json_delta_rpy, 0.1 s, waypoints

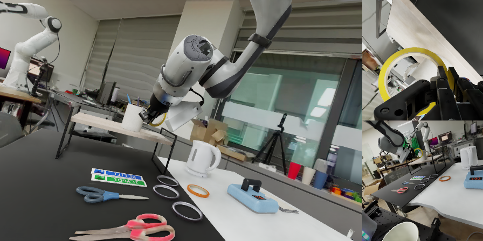R 673 192 231, 82 -11 -55, -30 74 -60, 11. Camera 50 397 264, 88 -47 0, -44 -84 30

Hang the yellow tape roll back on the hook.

{"arm": {"position": {"x": 49.8, "y": 18.5, "z": -9.6}, "rotation": {"roll": -1.6, "pitch": 0.3, "yaw": 1.3}, "grip": 0.00}}
